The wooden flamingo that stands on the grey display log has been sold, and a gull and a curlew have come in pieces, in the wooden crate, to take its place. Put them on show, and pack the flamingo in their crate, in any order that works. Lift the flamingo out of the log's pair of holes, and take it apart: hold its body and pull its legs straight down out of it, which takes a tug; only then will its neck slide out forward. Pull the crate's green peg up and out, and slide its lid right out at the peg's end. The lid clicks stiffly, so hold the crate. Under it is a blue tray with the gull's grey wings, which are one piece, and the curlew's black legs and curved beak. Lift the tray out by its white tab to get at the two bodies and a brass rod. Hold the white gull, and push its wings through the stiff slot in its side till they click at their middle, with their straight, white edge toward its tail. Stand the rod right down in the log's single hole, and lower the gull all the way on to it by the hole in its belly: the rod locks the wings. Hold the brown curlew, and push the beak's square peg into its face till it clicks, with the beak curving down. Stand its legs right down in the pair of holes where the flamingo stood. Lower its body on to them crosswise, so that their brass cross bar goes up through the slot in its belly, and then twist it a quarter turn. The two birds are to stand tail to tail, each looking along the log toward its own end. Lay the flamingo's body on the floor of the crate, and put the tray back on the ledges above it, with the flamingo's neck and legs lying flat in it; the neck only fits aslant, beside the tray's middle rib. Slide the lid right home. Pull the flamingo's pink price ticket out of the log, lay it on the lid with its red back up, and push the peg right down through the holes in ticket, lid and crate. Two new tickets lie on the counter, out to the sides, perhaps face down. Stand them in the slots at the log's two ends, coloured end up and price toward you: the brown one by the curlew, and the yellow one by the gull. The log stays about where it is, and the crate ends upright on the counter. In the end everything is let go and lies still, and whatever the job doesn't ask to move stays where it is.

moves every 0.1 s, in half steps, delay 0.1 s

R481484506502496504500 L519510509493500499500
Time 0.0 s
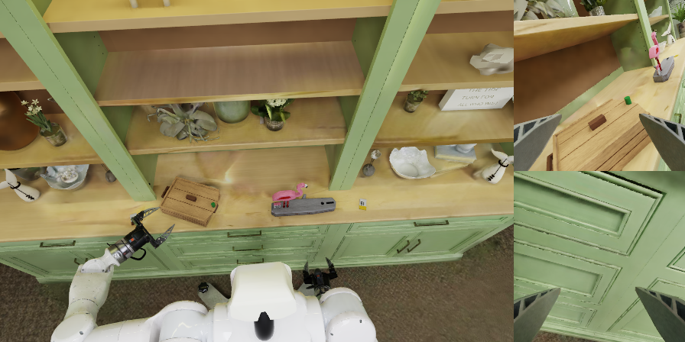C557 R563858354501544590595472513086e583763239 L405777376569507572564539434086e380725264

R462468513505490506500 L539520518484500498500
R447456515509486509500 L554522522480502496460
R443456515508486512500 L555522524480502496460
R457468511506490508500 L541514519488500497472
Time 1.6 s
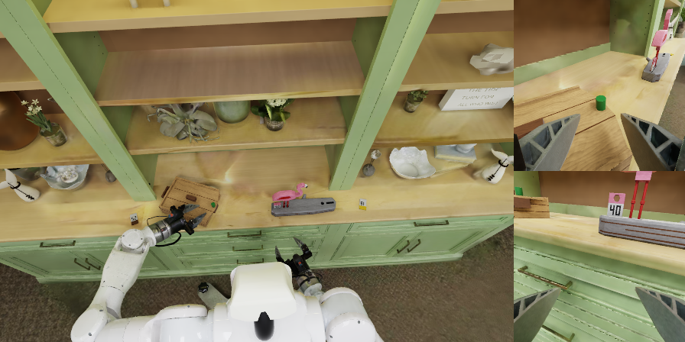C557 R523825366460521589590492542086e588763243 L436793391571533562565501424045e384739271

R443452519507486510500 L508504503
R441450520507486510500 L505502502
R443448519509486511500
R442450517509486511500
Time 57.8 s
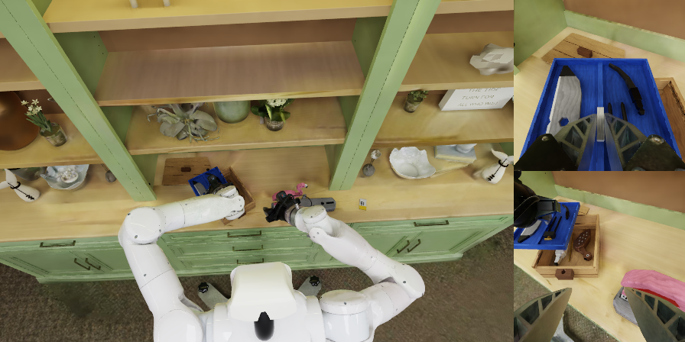C557 R508775386455569557582507557061e604747305 L444789413463572559586502551007e415696328

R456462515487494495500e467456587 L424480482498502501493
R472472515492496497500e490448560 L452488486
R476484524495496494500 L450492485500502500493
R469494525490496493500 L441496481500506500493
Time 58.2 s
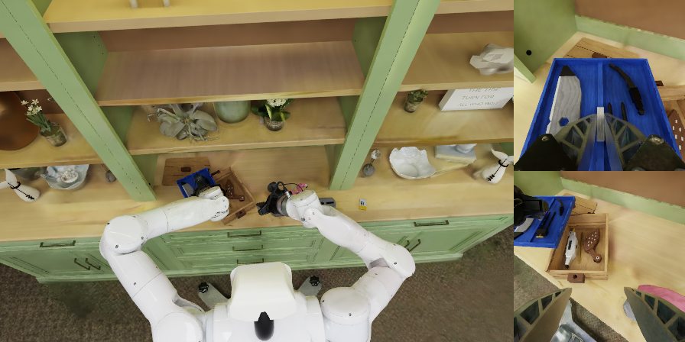C557 R502769388456576548580509559061e598741318 L432786411464572559587503549007e405694321

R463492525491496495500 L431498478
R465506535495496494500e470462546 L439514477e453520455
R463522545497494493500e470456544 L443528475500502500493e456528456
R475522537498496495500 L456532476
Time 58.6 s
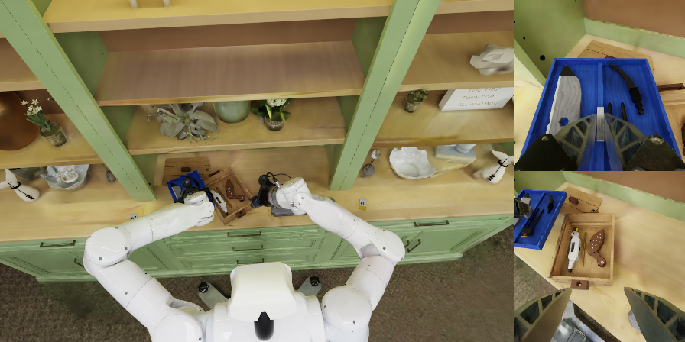C557 R494770394457580543579510561061e592736328 L420787407465572560588503547007e397695313

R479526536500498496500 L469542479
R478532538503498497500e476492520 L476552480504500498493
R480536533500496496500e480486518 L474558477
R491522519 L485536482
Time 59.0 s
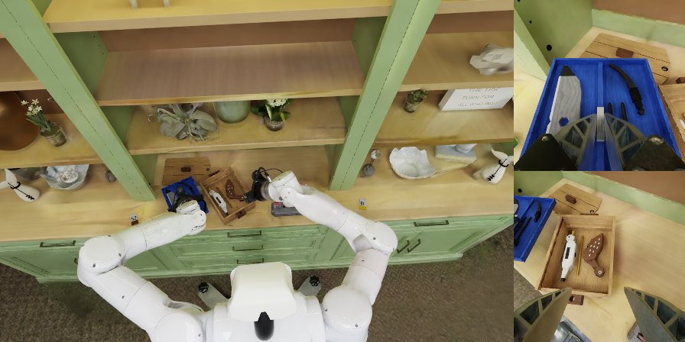C557 R490775402458580542578507563061e587733332 L414795403466571561588502547007e392699309

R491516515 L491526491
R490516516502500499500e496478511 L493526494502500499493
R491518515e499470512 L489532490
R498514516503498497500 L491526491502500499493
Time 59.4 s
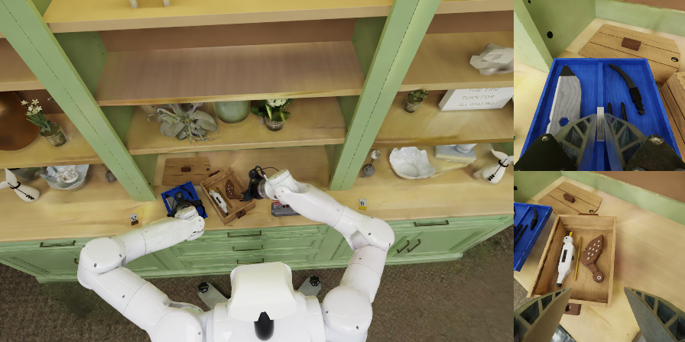C557 R487779405458581542577507563061e585731335 L412801401466571561589502547007e392701308

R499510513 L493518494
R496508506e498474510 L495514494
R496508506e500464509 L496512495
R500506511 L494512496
